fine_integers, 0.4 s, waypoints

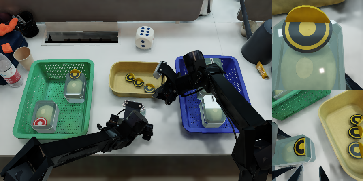R 421 -61 141, 7 75 -66, 90 -34 -29, 25. L 341 25 43, 60 -15 -79, -24 -97 0, 88. Camera -1 4 872, 51 1 -86, 2 -100 0
42124,-6100,14126,-20390,-12284,-6417,2495,34089,2528,4321,28789,-3539,9957,8805

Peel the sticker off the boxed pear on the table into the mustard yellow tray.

41102,-4607,13839,-19391,-12674,-5918,2364,34371,2481,4549,28711,-3442,10244,6296
